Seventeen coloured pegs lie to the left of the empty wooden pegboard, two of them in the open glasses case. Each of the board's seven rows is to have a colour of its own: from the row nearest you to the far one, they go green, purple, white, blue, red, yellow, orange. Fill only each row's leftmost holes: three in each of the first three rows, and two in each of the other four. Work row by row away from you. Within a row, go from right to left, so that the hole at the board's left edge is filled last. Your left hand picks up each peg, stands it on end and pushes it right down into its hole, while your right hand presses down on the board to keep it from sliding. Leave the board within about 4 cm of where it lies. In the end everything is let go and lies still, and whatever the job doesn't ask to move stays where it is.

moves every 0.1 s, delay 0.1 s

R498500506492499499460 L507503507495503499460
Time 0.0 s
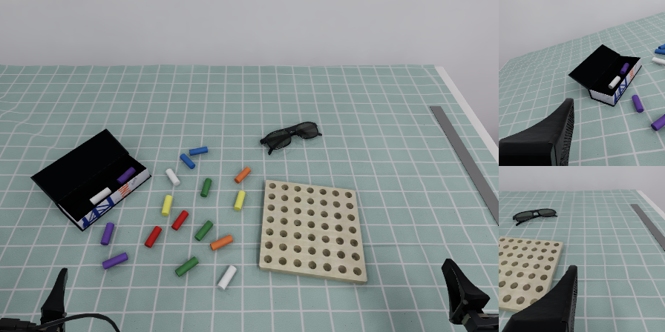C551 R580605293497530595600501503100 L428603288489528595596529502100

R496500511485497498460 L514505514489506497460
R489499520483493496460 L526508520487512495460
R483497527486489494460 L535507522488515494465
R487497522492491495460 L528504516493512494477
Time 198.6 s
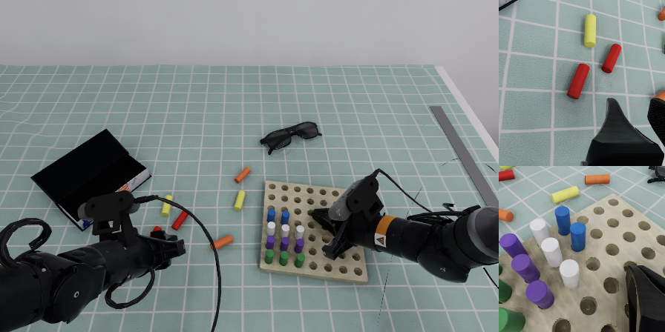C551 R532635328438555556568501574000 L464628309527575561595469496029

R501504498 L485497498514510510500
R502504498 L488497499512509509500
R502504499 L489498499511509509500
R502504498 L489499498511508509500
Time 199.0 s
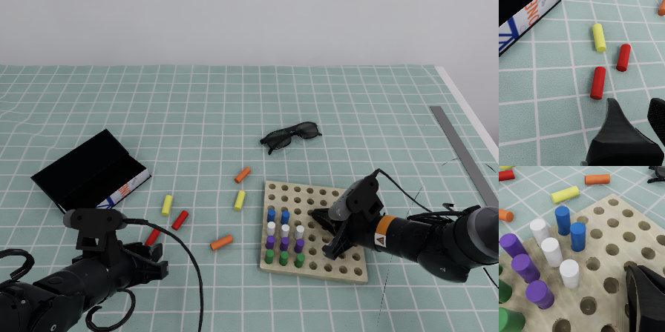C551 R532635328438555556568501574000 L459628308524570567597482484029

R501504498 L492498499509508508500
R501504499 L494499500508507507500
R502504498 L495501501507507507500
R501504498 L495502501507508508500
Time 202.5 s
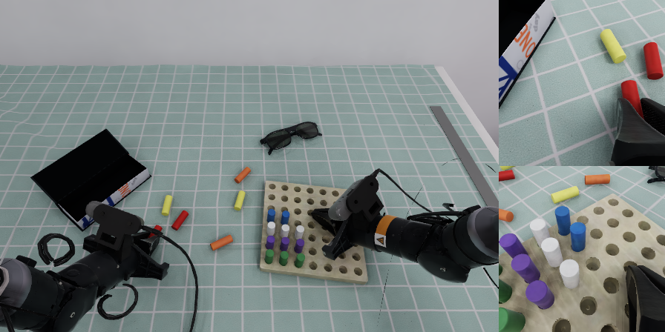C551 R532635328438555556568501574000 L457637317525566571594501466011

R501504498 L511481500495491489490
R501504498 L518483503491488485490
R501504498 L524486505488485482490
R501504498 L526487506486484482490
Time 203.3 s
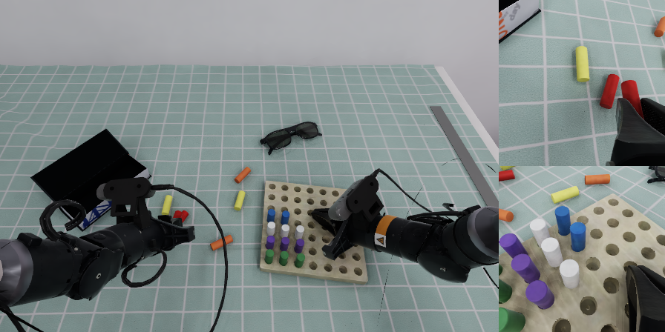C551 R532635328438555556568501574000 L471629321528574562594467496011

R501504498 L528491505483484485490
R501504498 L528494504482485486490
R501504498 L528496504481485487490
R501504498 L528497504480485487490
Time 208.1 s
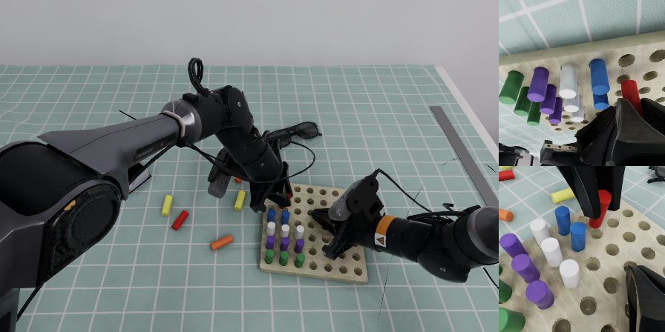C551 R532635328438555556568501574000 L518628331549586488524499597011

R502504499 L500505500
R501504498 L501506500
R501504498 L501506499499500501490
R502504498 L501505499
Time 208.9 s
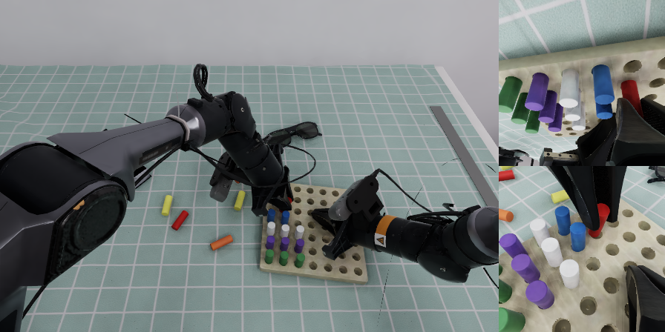C551 R532635328438555556568501574000 L519630331549587488524500597011

R501504498 L500506498
R501504498 L500507498498501501490
R501504498 L499505499
R501504498 L499505498498500499490
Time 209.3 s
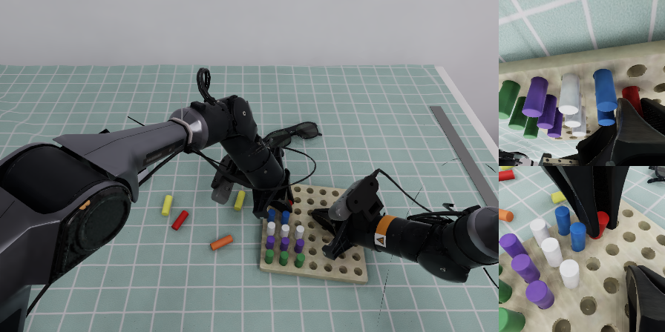C551 R532635328438555556568501574000 L519632331548587487525501597011

R501504498 L498504499498500493490
R501504498 L496504500498499488490
R501504498 L495504501497499487490
R501504498 L496504502496499488490
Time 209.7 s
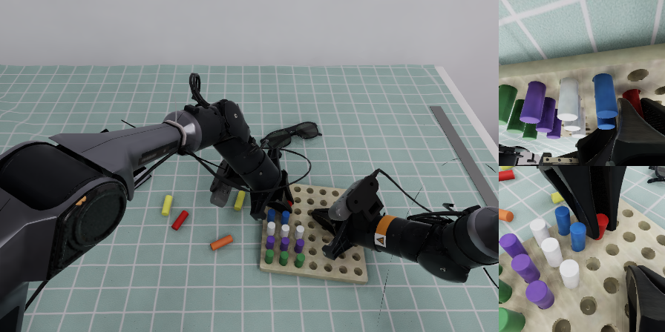C551 R532635328438555556568501574000 L519633331557581486524500597011

R501504498 L497503502497500493490
R501504498 L497503501498500497490
R501504498 L496503500
R501504498 L496503500
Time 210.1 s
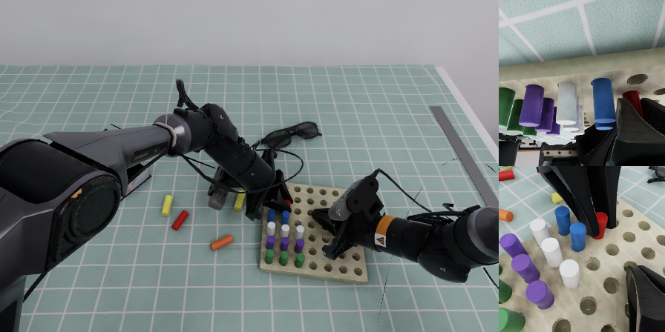C551 R532635328438555556568501574000 L519633331562577485524499597011

R501504498 L496503500
R501504498 L496503500
R501504498 L497503500
R501504498 L498503499
R501504498 L498503499499500500514
R501504498 L498503499499500500510
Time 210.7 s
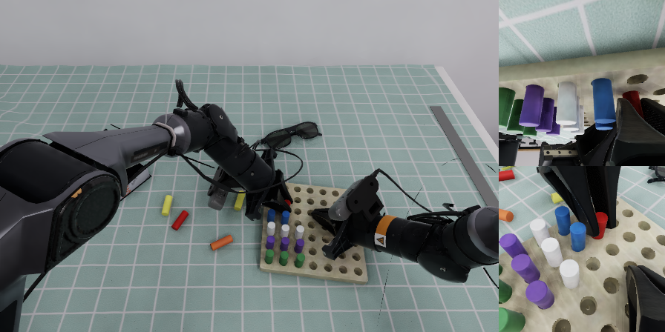C551 R532635328438555556568501574000 L519633331562577485524500597013

R501504498 L498503499499500501507
R501504498
R501504498
R501504498
R501504498 L494489502
R501504498 L487479503
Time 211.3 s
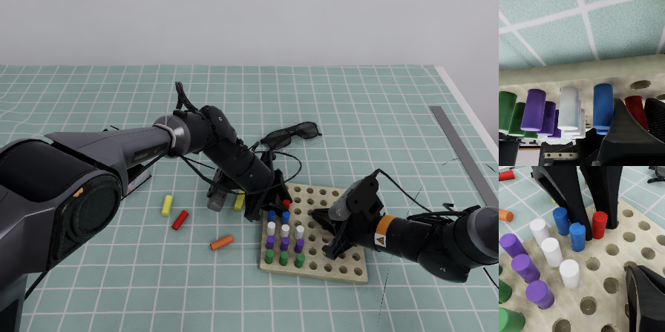C551 R532635328438555556568501574000 L518634331562577484524501597021

R501504498 L484478503508503502500
R501504498 L485478504517505503500
R501504498 L485482502523507505500
R501504498 L485486502525508506500
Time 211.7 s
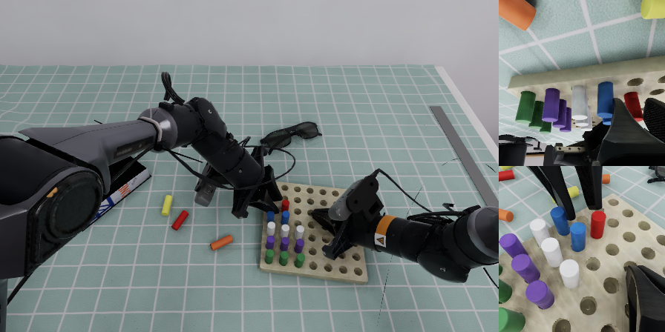C551 R532635328438555556568501574000 L512630330558581488528494596021

R501504498 L486489500526510506509
R501504498 L486489499526511506509
R501504498 L486490499526511507505
R501504498 L485490499525511507500
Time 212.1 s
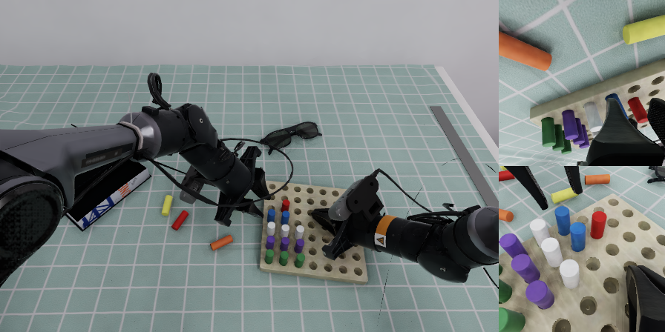C551 R532635328438555556568501574000 L505629329550586502540475588029

R501504498 L485490499525512507500
R501504498 L484490499525513507500
R501504498 L484490500525514507500
R501504498 L484490500525514508500
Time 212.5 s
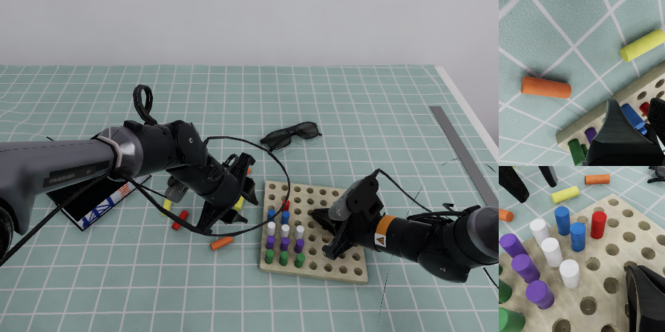C551 R532635328438555556568501574000 L499629326543589515554461574029

R501504498 L485490500524514508500
R501504498 L485489499524514508500
R501504498 L485489499524515508500
R501504498 L485489500523515508500
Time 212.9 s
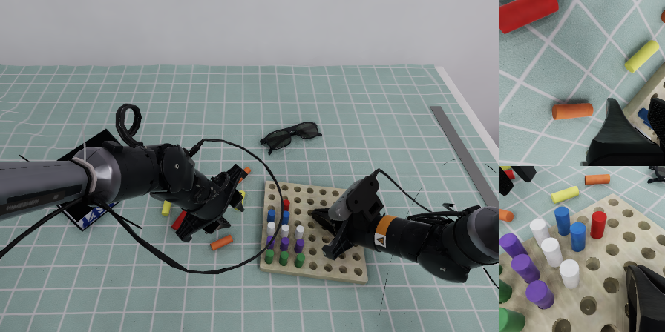C551 R532635328438555556568501574000 L492629324537589528569454556029

R501504498 L485490500523515509500
R501504498 L485490500523515509500
R501504498 L485490499523516509500
R501504498 L485490499523516509500
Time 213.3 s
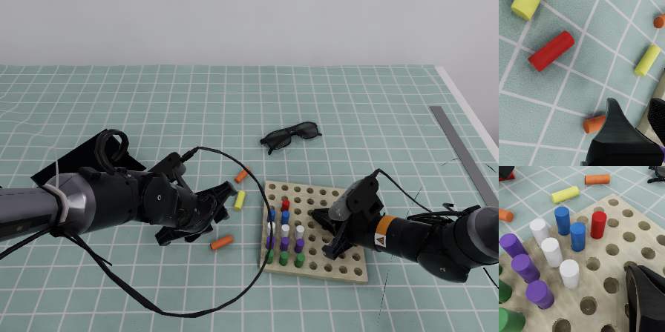C551 R532635328438555556568501574000 L485629322532586539581454535029

R501504498 L485490500523516509500
R501504498 L485489500522516509500
R501504498 L485489500522516509500
R501504498 L484489500522516510500
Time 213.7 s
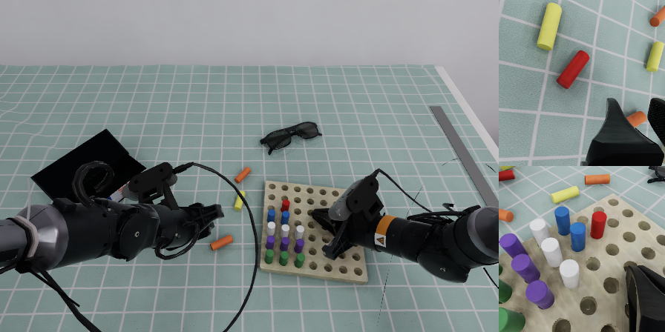C551 R532635328438555556568501574000 L479629319530581549591460511029

R501504498 L483490501522516510500
R501504498 L482490501522516511500
R501504498 L482491501522515510500
R501504498 L484491501521515510500
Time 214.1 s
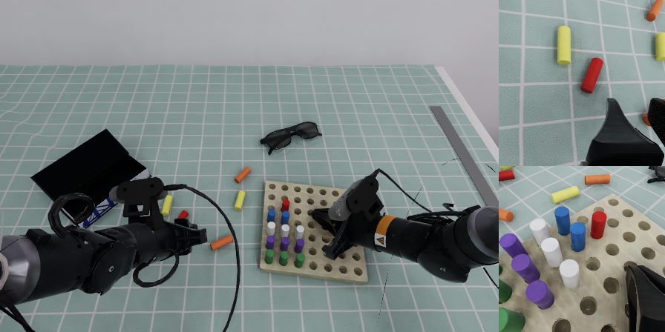C551 R532635328438555556568501574000 L472630316529576558595472488029

R501504498 L490490503516511507500
R501504498 L493490504515509506500
R501504498 L493490505514508505500
R501504498 L492491504514508505500
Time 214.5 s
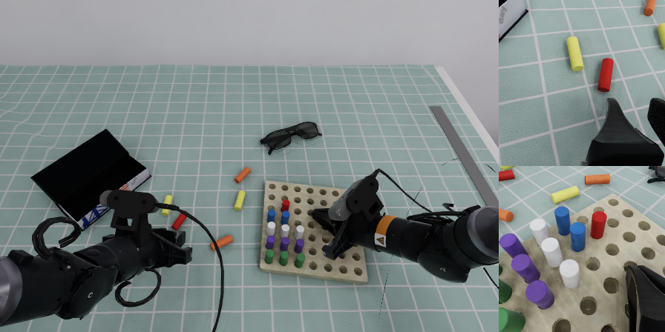C551 R532635328438555556568501574000 L467631315529571564595484474029

R501504498 L494491504512507504500
R501504498 L496493504511508505500
R501504498 L497495505511508505500
R501504498 L497497505511509506500
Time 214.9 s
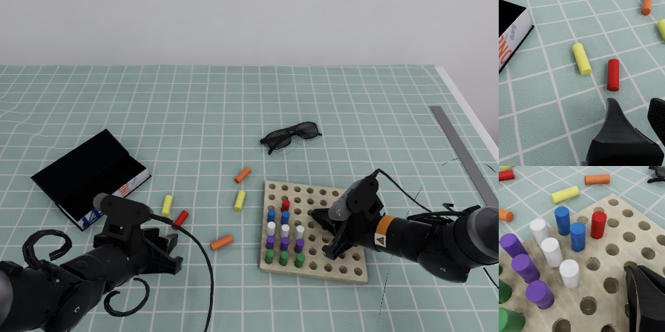C551 R532635328438555556568501574000 L465631315530567568594493466029

R502504498 L498498504510509506500
R501504498 L500496504508506503500
R501504498 L501494505506503501500
R502504499 L502493505505501499500
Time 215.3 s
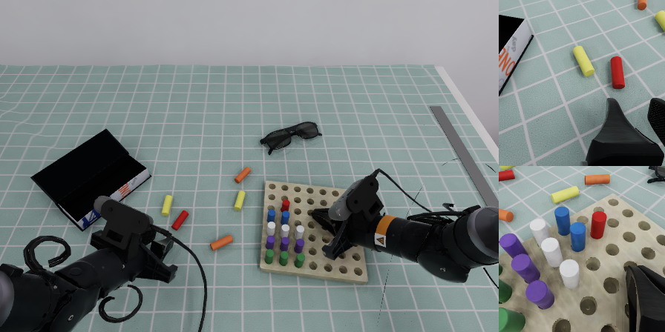C551 R532635328438555556568501574000 L464632315531565569591500459029

R501504498 L502493505504501499500
R501504498 L502494504503501499500
R502504499 L502494504503500499500
R501504498 L502494504503500499500
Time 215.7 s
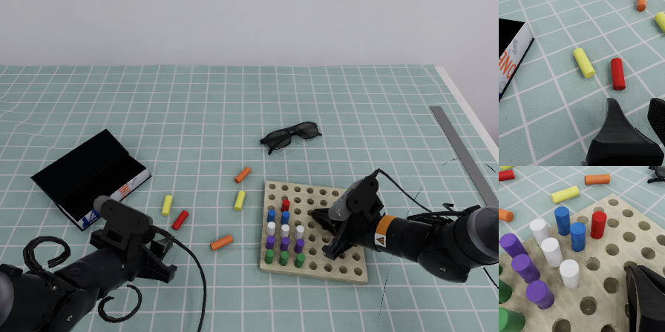C551 R532635328438555556568501574000 L463631315531565570591501458029

R501504498 L502495503
R502504499 L501497502
R501504498 L501498502
R501504498
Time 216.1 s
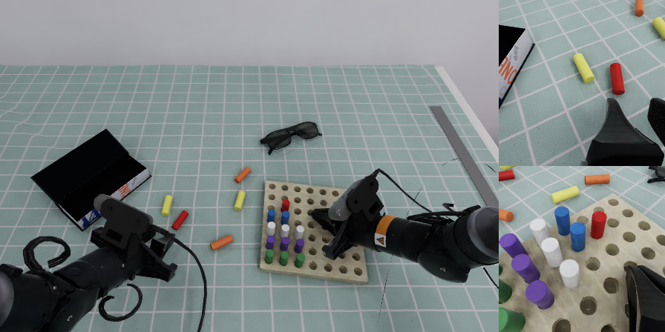C551 R532635328438555556568501574000 L464630316532563571591501458029

R502504499
R501504498
R501504498
R502504499 L506504510500501500500
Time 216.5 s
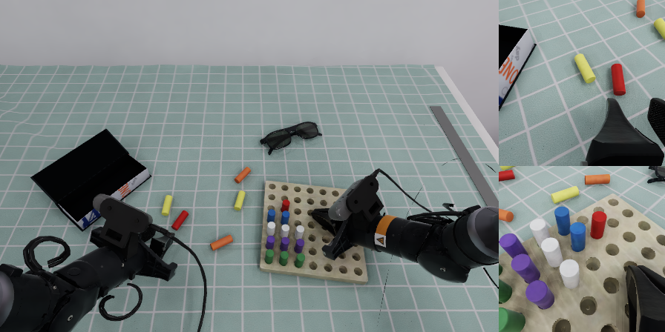C551 R532635328438555556568501574000 L464630316531563571591501459029

R501504498 L510508521499502500500
R501504498 L512513526498502500500
R502504499 L512516525497502501500
R502504498 L508518517497502501500
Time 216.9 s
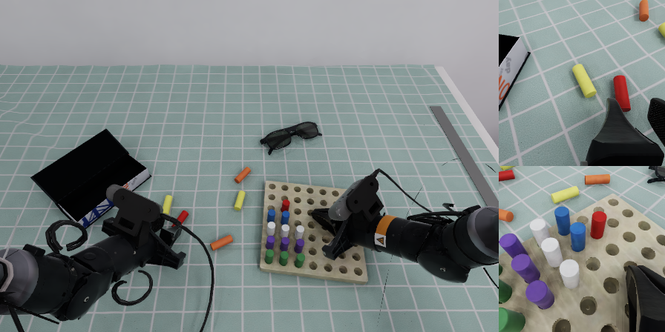C551 R532635328438555556568501574000 L467633323532564570590501457029

R501504498 L505517511497501501500
R502504498 L502512505
R502504499 L501506503
R501504498 L500502502
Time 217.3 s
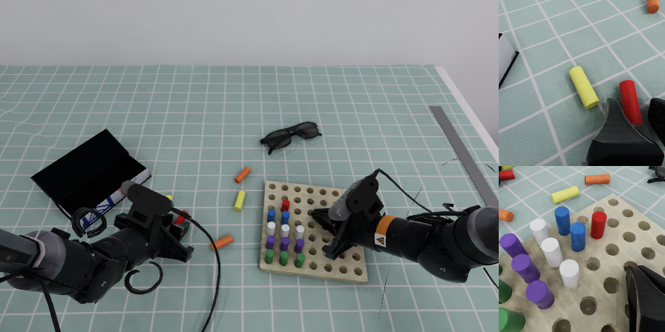C551 R532635328438555556568501574000 L468638325532566568590501456029

R501504498 L500500502
R502504498 L499500502499500500470
R501504498 L500500501499500500470
R501504498 L499501500499500500484
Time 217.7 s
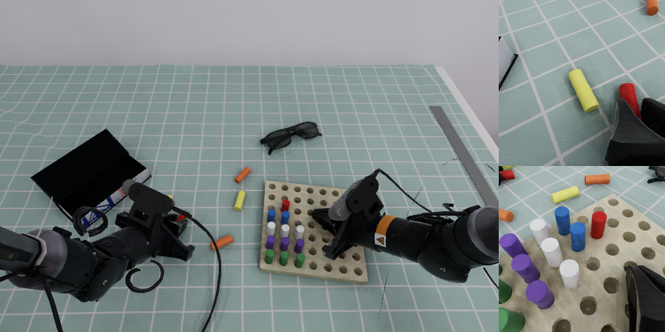C551 R532635328438555556568501574000 L469637326533566568590501456011

R502504498 L498502499499500500489
R501504498 L498502499499500500489
R501504498 L499501499499500500489
R502504498 L500493497499497498490
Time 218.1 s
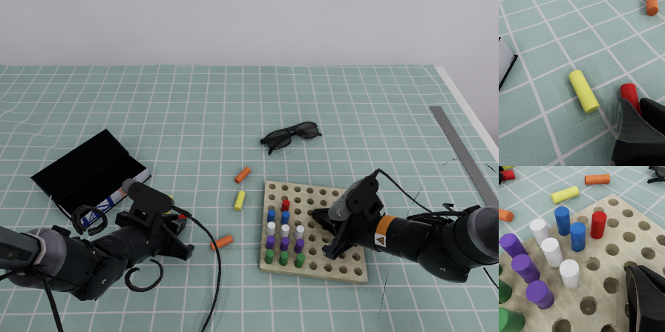C551 R532635328438555556568501574000 L469637326533566568590501456011

R501504498 L500486496498494496490
R501504498 L505483497494490492490
R502504498 L510483499490486488490
R502504498 L515485501488484486490
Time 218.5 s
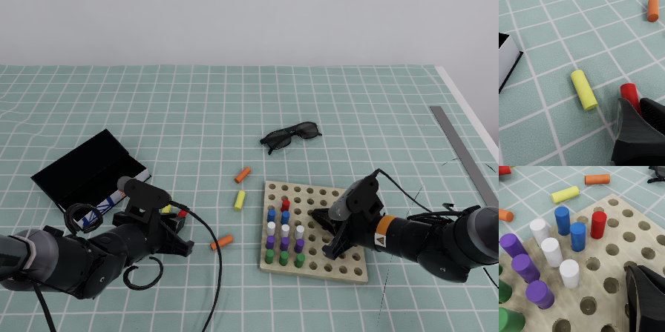C551 R532635328438555556568501574000 L469634325531568567593493464011

R501504498 L517485503487483485490
R501504498 L519486503486484485490
R502504499 L519487503486484485490
R501504498 L520487503486484485490
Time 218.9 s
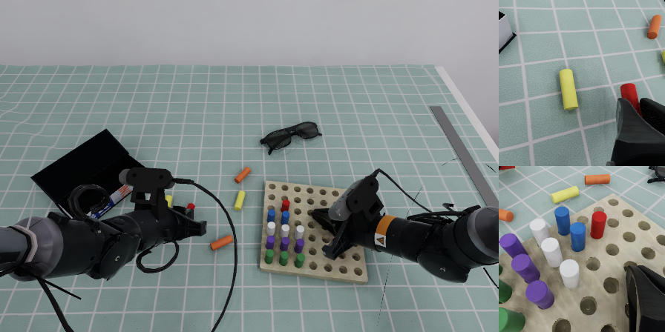C551 R532635328438555556568501574000 L474631327530573561595475484011

R501504498 L520487503486484486490
R502504499 L521488503485483486490
R501504498 L521488502485484486490
R501504498 L521489502484484487490
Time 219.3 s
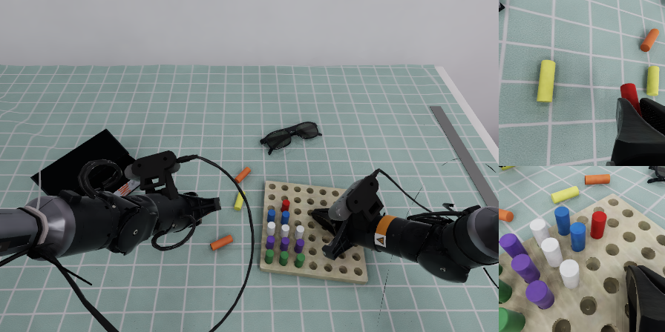C551 R532635328438555556568501574000 L480627329530578555591460507011

R502504499 L521492501484484487490
R501504498 L521494500483484487490
R501504498 L521495500483484488490
R502504498 L521495500482485488490
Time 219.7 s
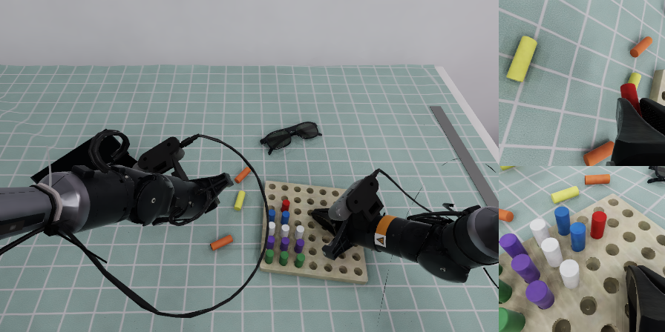C551 R532635328438555556568501574000 L485625330531582547582452530011

R501504498 L521494500482485488490
R501504498 L522495500482485489490
R502504498 L521495500482485489490
R501504498 L521495500481485490490
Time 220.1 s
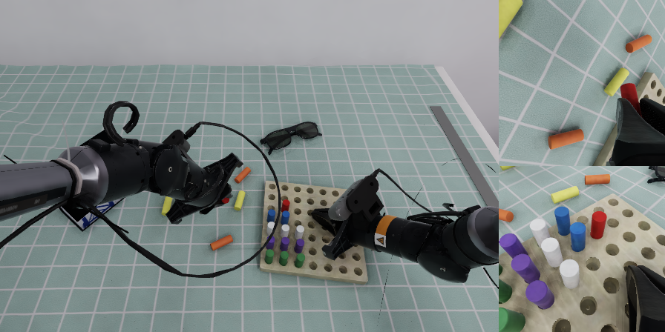C551 R532635328438555556568501574000 L491623332534586537568450553011

R501504498 L521495499481486490490
R502504498 L521495499480486490490
R501504498 L521495499480485490490
R501504498 L520496499480485491490
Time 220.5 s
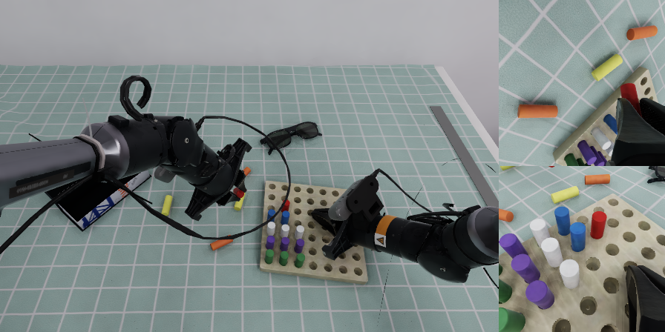C551 R532635328438555556568501574000 L498622332538589525554457572011

R502504499 L519496500479486491490
R501504498 L518496500479486491490
R501504498 L518496500478487492490
R502504498 L518497499478487493490
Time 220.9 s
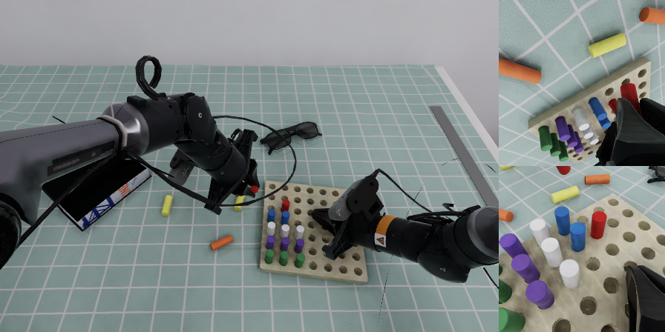C551 R532635328438555556568501574000 L504621333543589512538470588011

R502504498 L518498499478487493490
R501504498 L516500497477488494490
R501504499 L515501497476488494490
R502504499 L510501496483492496490
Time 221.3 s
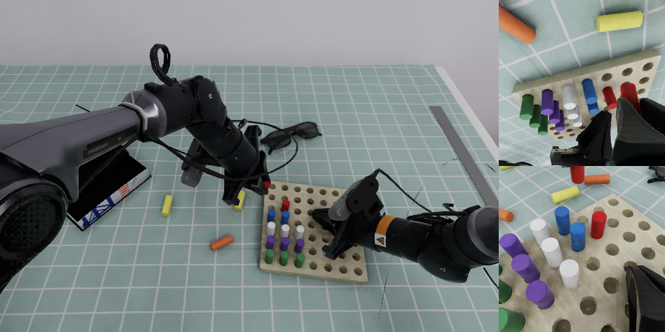C551 R532635328438555556568501574000 L509622334548588497523490597011

R502504498 L506499496491496497490
R502504498 L504498497496499498490
R502504499 L503498498
R502504499 L505502497
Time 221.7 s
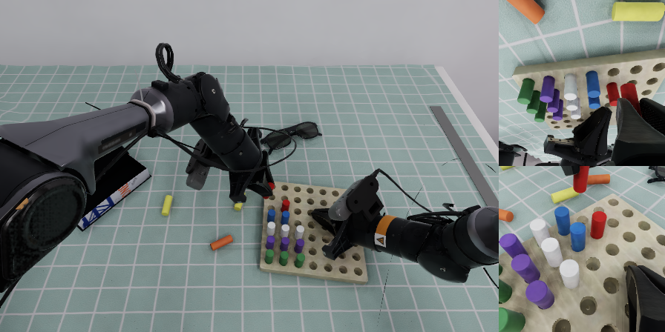C551 R532635328438555556568501574000 L510622334549587493520497598011

R502504498 L506505496
R501504498 L507507496
R501504499 L505505497
R502504498 L506506496
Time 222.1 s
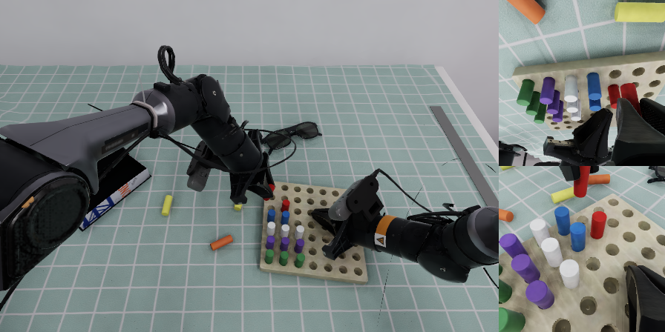C551 R532635328438555556568501574000 L510624334549587492519498598011

R501504498 L507506495
R501504498 L508508495
R502504498 L509508494
R501504498 L508505494
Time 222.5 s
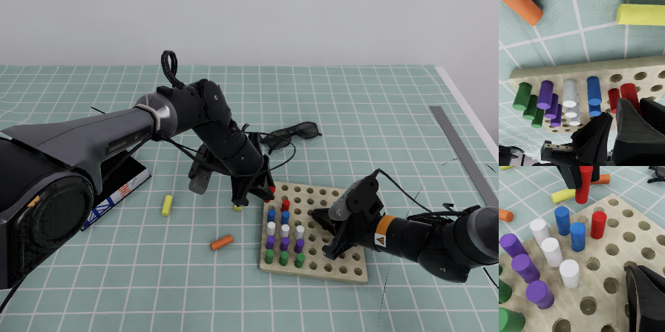C551 R532635328438555556568501574000 L510626334549587492518499598011

R501504498 L506502495
R502504499 L505501495
R502504498 L505501495
R501504498 L505500495
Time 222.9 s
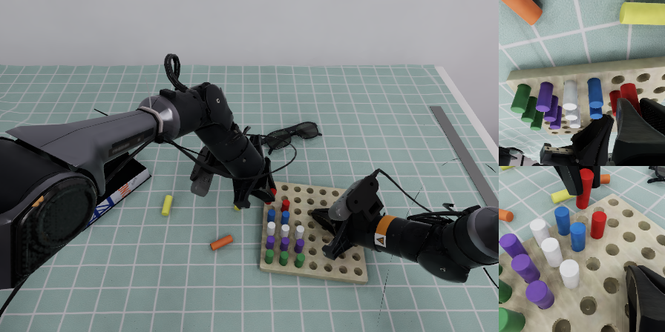C551 R532635328438555556568501574000 L511627333549587492518499598011

R502504499 L504500496
R502504499 L503499498
R502504498
R502504498
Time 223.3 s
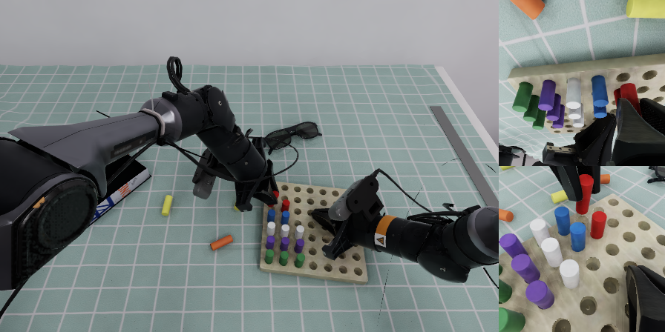C551 R532635328438555556568501574000 L512627332550586491519499598011

R502504498
R501504499
R502504499 L498501501
R502504498 L495502501499499501490
R502504498 L495503501
R502504499 L496504501
R501504499 L497506501
R502504498 L498507501
R502504498 L498508501
